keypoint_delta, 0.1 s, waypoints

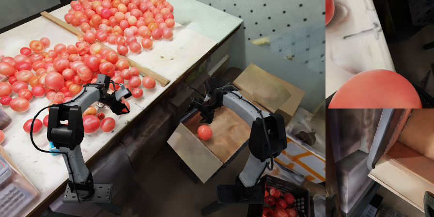R 180 809 514, -45 89 10, 79 45 -41, 88. L -186 837 577, 53 83 20, 54 -14 -83, 63. Camera 923, 2 82 57, 100 -2 0

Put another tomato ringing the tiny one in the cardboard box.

R478505509456437477427482518 L535491495527466488566457498
